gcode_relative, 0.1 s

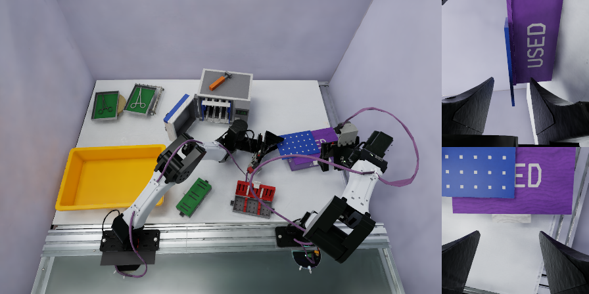R 247 -411 131, 69 15 -71, 20 -98 -1, 82. L 342 -247 75, -23 -97 -10, 3 10 -99, 52. Camera -168 7 956, 49 -2 -87, -3 -100 1

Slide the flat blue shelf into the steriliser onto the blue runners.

T2 G91 G1 X2.2 Y0.2 Z0.1 A0.0 B-0.4 C0.2 S52.8
